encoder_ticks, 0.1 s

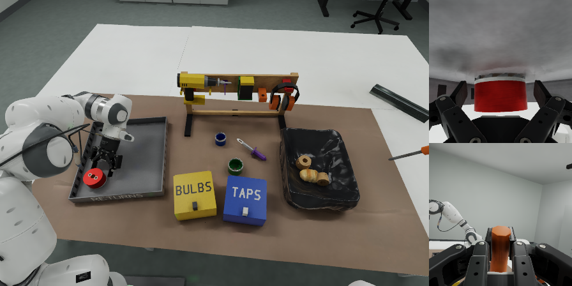R joints -29 -27 -28 -144 81 64 -124, 348 -476 471, 40 87 27, 88 -45 15, 21. L joints 18 33 -17 -101 25 79 13, 411 550 24, -79 22 -58, -30 -95 4, 88. Camera 17 7 866, 58 7 -81, 10 -100 -1
1720,1745,1734,415,2964,2776,639,21,2253,2424,1851,901,2332,2951,2199,88

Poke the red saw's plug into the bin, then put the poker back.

1720,1745,1734,415,2964,2776,639,0,2269,2374,1850,817,2345,2992,2190,88
